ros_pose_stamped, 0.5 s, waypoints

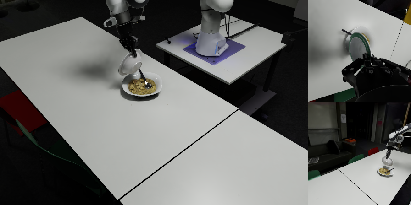R 542 -56 202, -6 34 -94, -10 93 34, 13. Camera 1289 896 909, -52 -56 -65, -73 68 0
pose: {position: {x: 0.5423, y: -0.0564, z: 0.2025}, orientation: {x: 0.055, y: -0.983, z: -0.174, w: 0.020}}
gripper: {position: 0.0133}

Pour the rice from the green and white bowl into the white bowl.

pose: {position: {x: 0.5341, y: -0.1211, z: 0.1797}, orientation: {x: 0.014, y: -0.999, z: 0.043, w: 0.014}}
gripper: {position: 0.0000}
